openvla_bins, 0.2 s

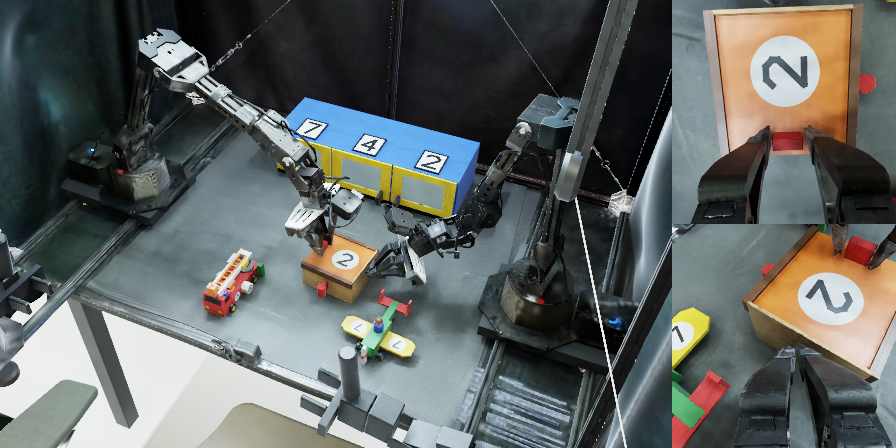R 73 101 1402, -85 43 31, -8 -69 72, 0. L -25 47 1426, 26 80 54, -51 59 -62, 27. Camera 1076, 0 -73 -68

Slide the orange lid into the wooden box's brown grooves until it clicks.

128 128 128 128 128 128 0 128 128 128 128 128 129 99
